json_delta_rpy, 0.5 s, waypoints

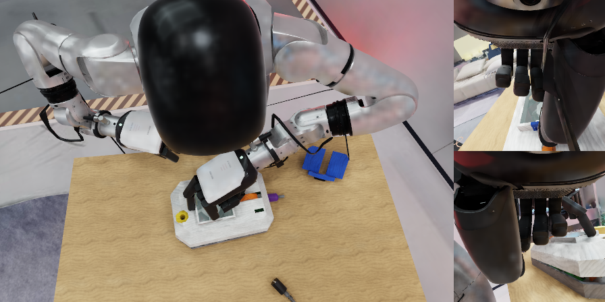R -12 -62 274, -10 60 -80, 34 77 54, 25, tips 5 94 210, -10 166 199, -14 78 131, -32 80 122, -51 87 115. L 152 -13 266, -3 -8 -100, -7 99 -8, 85, tips -48 -64 183, -70 -206 179, -50 -79 119, -66 -79 108, -83 -84 96. Camera 295 -6 895, -39 5 -92, 13 99 0

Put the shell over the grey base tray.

{"right": {"position": {"x": 0.1, "y": -0.2, "z": -0.4}, "rotation": {"roll": 0.1, "pitch": 0.1, "yaw": 0.0}, "grip": 0.29, "thumb": {"thumb_x": -0.1, "thumb_y": 1.2, "thumb_z": 0.2}, "index": {"index_x": 0.1, "index_y": -1.8, "index_z": -0.1}, "middle": {"middle_x": 0.0, "middle_y": 0.0, "middle_z": -0.1}, "ring": {"ring_x": 0.1, "ring_y": -0.1, "ring_z": -0.3}}, "left": {"position": {"x": 2.2, "y": 0.9, "z": -5.4}, "rotation": {"roll": 1.8, "pitch": 0.8, "yaw": 1.0}, "grip": 0.58, "thumb": {"thumb_x": 0.5, "thumb_y": 1.0, "thumb_z": -0.7}, "index": {"index_x": 0.0, "index_y": 0.4, "index_z": 0.2}, "ring": {"ring_x": 0.1, "ring_y": 0.0, "ring_z": -0.1}, "little": {"little_x": 0.1, "little_y": 0.0, "little_z": -0.1}}}
